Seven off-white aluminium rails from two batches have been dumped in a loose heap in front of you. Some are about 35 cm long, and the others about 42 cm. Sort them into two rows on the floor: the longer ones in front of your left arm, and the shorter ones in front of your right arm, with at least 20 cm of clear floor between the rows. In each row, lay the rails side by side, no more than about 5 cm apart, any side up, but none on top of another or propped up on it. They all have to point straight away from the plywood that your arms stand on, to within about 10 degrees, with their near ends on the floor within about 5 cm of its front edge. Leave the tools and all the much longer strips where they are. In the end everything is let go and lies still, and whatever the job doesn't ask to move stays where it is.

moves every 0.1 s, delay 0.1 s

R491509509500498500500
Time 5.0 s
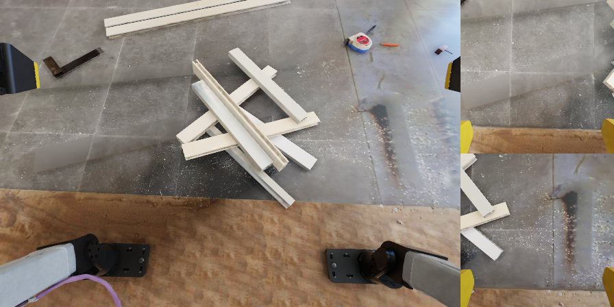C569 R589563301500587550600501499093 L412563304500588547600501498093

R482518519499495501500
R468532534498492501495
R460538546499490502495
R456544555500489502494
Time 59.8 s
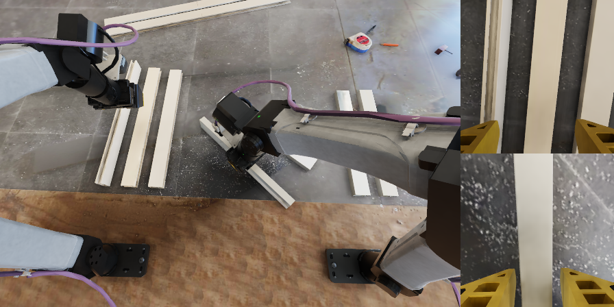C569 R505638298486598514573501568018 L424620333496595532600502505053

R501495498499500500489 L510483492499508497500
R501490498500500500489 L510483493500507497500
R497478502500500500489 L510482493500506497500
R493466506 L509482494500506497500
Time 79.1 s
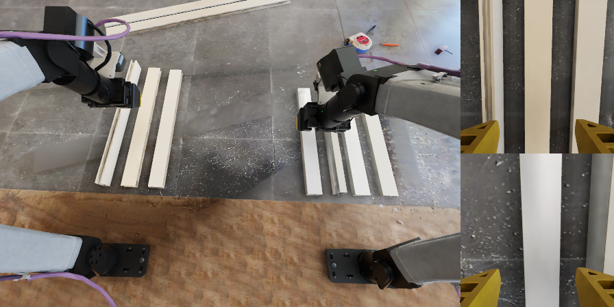C569 R554627321499596528600502496052 L426616331501595532600499498053

R498475504496500499500
R500489497495500499500
R501497493494500499500
R502500491495500499500
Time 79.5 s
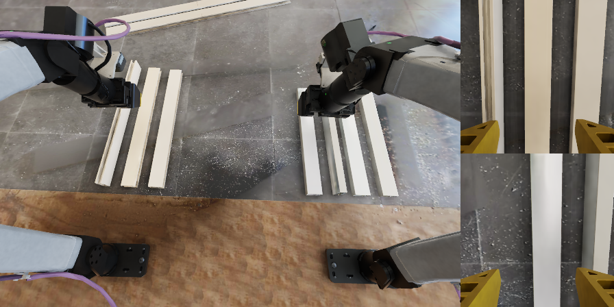C569 R553621324499596529600502496052 L426616331501595532600499498053

R501499493496500499500
R501498495497500499500
R501498495497500499500
R500498497
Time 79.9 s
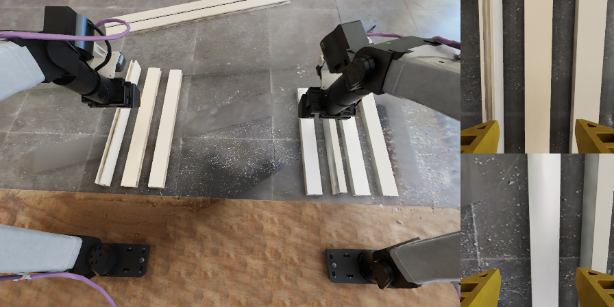C569 R554621323500597526600501495052 L426616331501595532600499498053

R500498499
hold
hold
hold
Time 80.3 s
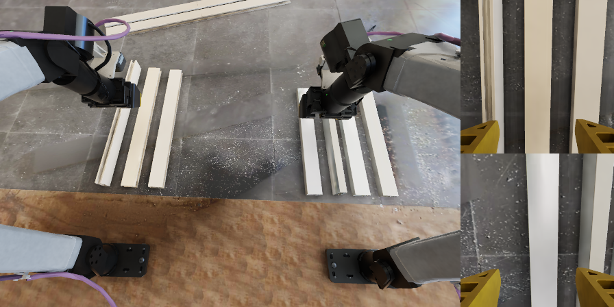C569 R554621322500597524600501495052 L426616331501595532600499498053

hold
hold
hold
hold
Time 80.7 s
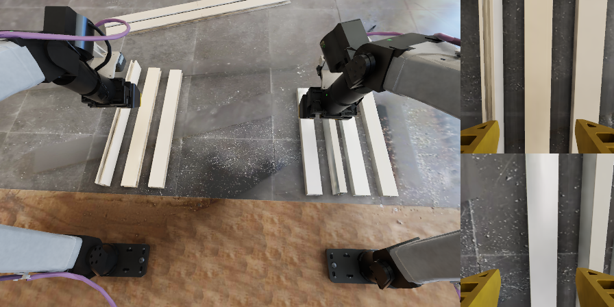C569 R554621322500597524600501495052 L426616331501595532600499498053

hold
hold
hold
hold
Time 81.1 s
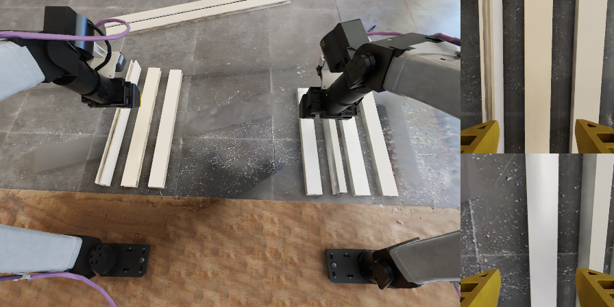C569 R554621322500597524600501495052 L426616331501595532600499498053

hold
hold
hold
hold
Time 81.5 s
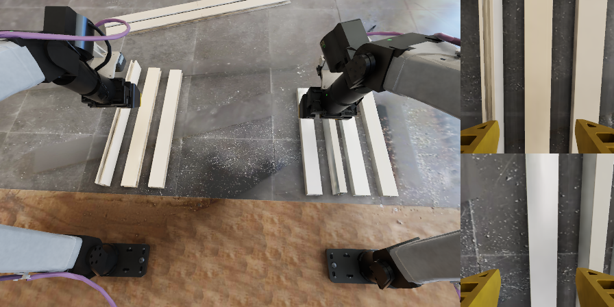C569 R554621322500597524600501495052 L426616331501595532600499498053

done
